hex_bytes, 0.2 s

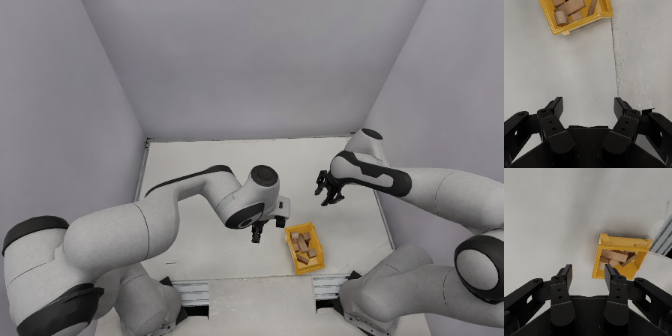R 278 959 496, -30 94 -19, 35 -7 -93, 44. L 24 906 349, -3 100 -3, -12 -3 -99, 69. Camera 1168, 1 84 55, 100 -1 0

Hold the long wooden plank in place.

92A7D783D80676E8C69128887F885A7EC7F96B330E
